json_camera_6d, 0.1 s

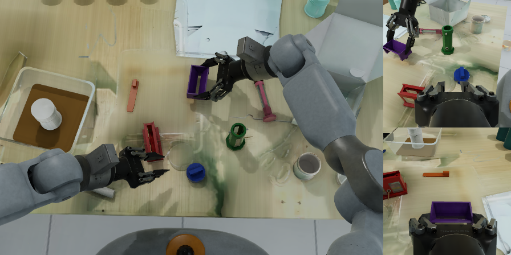R 18 -119 1317, -69 14 71, 14 -93 33, 84. L -67 87 1196, 66 -2 75, 36 88 -30, 33. Camera 1251, 0 -32 -95
{"right": {"position": [0.018, -0.119, 1.317], "rotation": [-0.706, -0.328, -0.627, 0.142, -0.934, 0.328], "gripper": 0.084}, "left": {"position": [-0.067, 0.087, 1.196], "rotation": [0.658, -0.466, -0.591, 0.359, 0.885, -0.297], "gripper": 0.033}}

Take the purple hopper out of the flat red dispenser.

{"right": {"position": [0.019, -0.125, 1.319], "rotation": [-0.702, -0.331, -0.631, 0.151, -0.935, 0.322], "gripper": 0.044}, "left": {"position": [-0.050, 0.096, 1.202], "rotation": [0.657, -0.468, -0.590, 0.362, 0.883, -0.298], "gripper": 0.032}}
